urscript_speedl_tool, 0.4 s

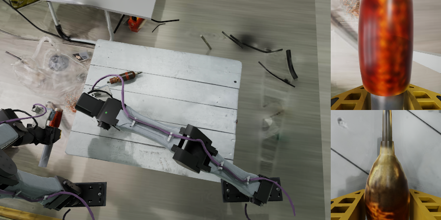R -189 847 227, -17 93 33, 90 1 43, 41. L -432 920 163, 19 94 27, 97 -14 -19, 29. Camera 874, 1 96 27, 100 -1 0

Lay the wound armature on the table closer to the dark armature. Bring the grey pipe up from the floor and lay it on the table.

speedl(in_tool([-0.050, 0.024, 0.051, -0.12, -0.16, -0.03]), a=5) # right
rq_move(75) # right
speedl(in_tool([0.030, 0.026, -0.080, 0.15, -0.13, -0.01]), a=5) # left
rq_move(255) # left
